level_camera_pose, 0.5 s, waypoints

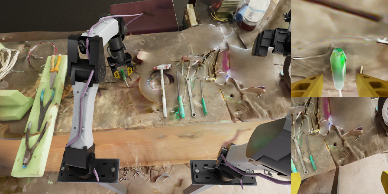R 348 410 369, 12 90 42, 96 0 -27, 94. L -131 692 536, 9 96 -27, 95 0 33, 39. Camera 710, -4 86 51, 100 4 0
R587602342512590542596500473094 L467673384509596473595500533039

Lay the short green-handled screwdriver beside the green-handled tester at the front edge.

L467674384509596473594500533000
